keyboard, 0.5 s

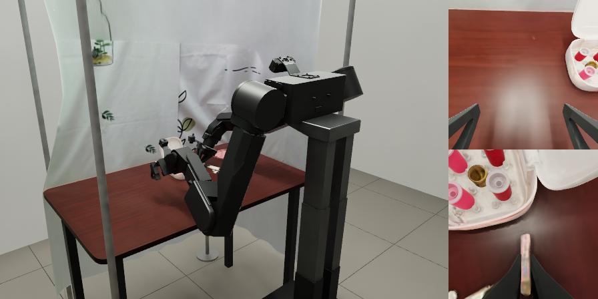R -116 685 1692, -45 86 -23, -44 1 90, 9. L -236 614 1417, -49 64 59, 77 0 64, 97. Camera 699, 0 34 94, 100 0 0

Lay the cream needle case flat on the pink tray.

R> d1 r39 w2 x9 L> z3
